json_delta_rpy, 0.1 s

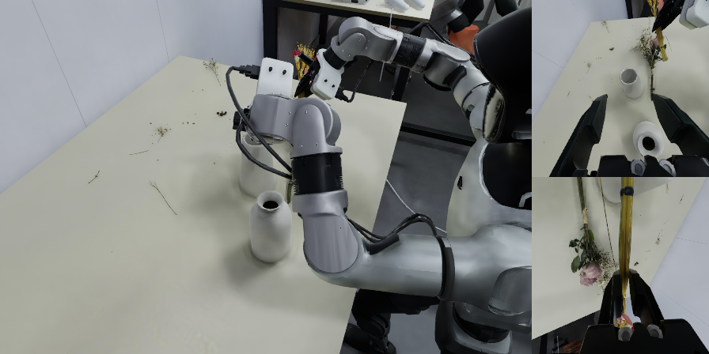R 377 -259 163, 56 13 -82, 77 27 57, 7. L 373 -28 242, 42 -67 -61, -91 -35 -24, 60. Camera 172 432 606, 28 -66 -70, -92 -38 0

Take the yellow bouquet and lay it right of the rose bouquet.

{"right": {"position": {"x": -6.2, "y": -11.6, "z": -3.3}, "rotation": {"roll": -0.6, "pitch": 0.8, "yaw": -0.2}, "grip": 0.00}, "left": {"grip": 0.74}}
